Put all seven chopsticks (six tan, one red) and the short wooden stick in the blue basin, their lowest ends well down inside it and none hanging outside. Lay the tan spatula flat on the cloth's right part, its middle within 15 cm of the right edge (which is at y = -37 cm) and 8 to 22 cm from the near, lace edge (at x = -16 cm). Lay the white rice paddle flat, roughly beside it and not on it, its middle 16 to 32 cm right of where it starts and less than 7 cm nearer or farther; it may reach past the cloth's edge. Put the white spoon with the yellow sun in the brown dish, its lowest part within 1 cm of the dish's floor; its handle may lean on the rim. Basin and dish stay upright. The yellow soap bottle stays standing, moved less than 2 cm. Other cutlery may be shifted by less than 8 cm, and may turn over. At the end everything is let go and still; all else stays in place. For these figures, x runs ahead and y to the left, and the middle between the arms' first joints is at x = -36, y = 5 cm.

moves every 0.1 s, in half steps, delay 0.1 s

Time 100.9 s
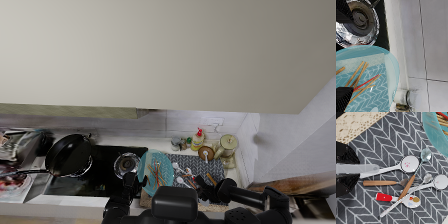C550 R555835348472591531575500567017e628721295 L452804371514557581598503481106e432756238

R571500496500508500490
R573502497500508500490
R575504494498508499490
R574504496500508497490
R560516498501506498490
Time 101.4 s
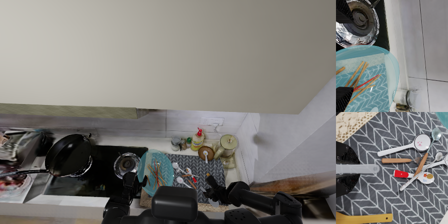C550 R574834348475591533579500561017e633715288 L452804371514557581598503481106e432756238

R547528496
R537532492498504499490
R526522494
R509522494
R501522496
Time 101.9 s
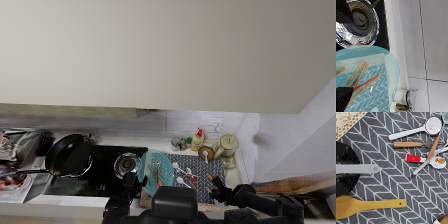C550 R582840348476591534581499559017e633714286 L452804371514557581598503481106e432756238

R499522494
R501520496
R501518496
R501516496
R501516496
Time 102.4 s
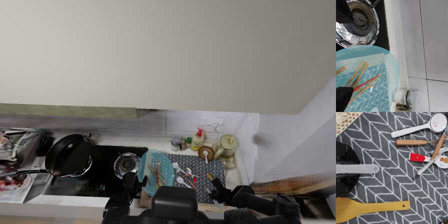C550 R583845348476591534581499559017e632717287 L452804371514557581598503481106e432756238

R501512496499500502514
R499508494499500502514
R500504497500500500511
R498504496500500500505
R500502497
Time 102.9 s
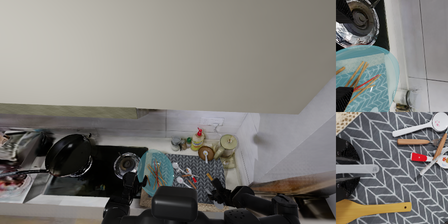C550 R582846348475591534581500559029e631718287 L452804371514557581598503481106e432756238

R501502496
R501502496
R501502496
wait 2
R501478498
R500454500
R500424507500500500506
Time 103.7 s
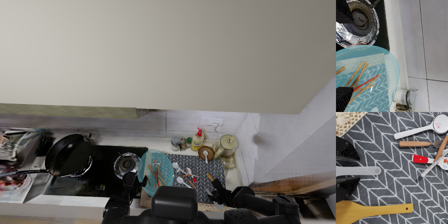C550 R583843346476591533581500559030e633715286 L452804371514557581598503481106e432756238

R499408509502500501506
R499408512503500500520
R499416509503500500518
R496430509503500500525
R500444507502500501518
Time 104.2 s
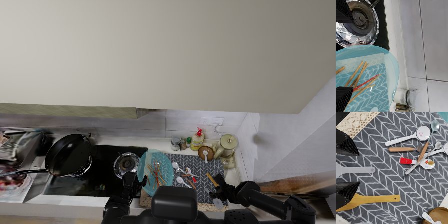C550 R583822346476591533581500559054e636705280 L452804371514557581598503481106e432756238

R498468506502500501511
R501488506
R499496502
hold
hold
